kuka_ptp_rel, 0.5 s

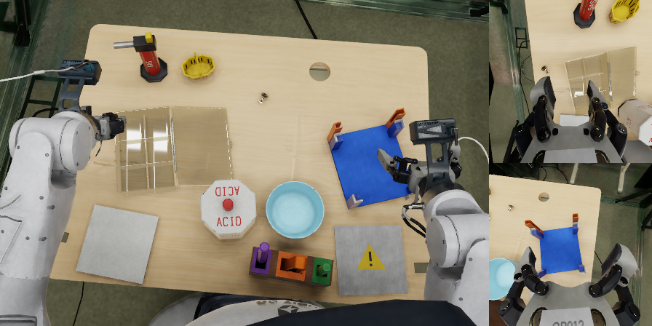R joints -101 -78 95 -128 -76 -5 66, 448 -243 145, 80 13 -59, 16 -99 0, 126. L joints 85 -60 -90 -106 55 10 -79, 464 351 122, 51 -4 -86, 3 -100 6, 61. Camera 125 50 1030, 29 2 -96, 8 -100 0

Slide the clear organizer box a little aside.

L: PTP_REL {A1 0.22, A2 5.08, A3 5.12, A4 0.02, A5 -3.12, A6 9.31, A7 -2.52}
L: GRIP(41.3)
